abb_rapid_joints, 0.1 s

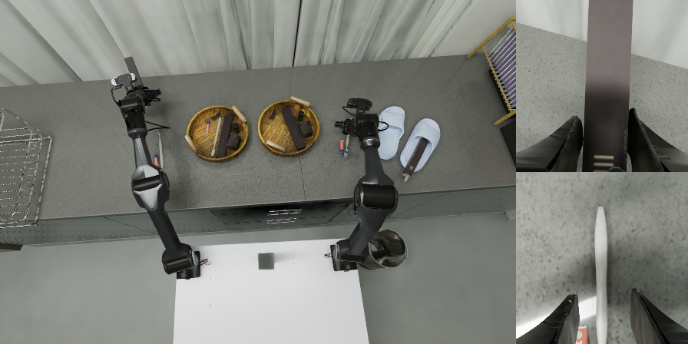R joints -9 107 -87 -3 51 12, 450 -362 50, 38 -11 -92, -28 -96 0, 33. L joints 11 135 -139 4 50 -11, 618 433 131, 73 22 -65, 29 -96 1, 27. Camera -43 -8 1017, 33 2 -94, -5 -100 -3
T_ROB_R: MoveAbsJ [-9.2,106.8,-86.7,-3.1,51.2,12.5], vmax, fine, tool0;
T_ROB_R: g_MoveTo 33.0;
T_ROB_L: MoveAbsJ [11.1,134.6,-138.8,4.0,49.8,-11.2], vmax, fine, tool0;
T_ROB_L: g_MoveTo 27.3;

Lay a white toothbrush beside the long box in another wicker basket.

T_ROB_R: MoveAbsJ [-9.0,108.0,-85.3,-3.3,48.8,12.8], vmax, fine, tool0;
T_ROB_R: g_MoveTo 32.2;
T_ROB_L: g_MoveTo 25.2;
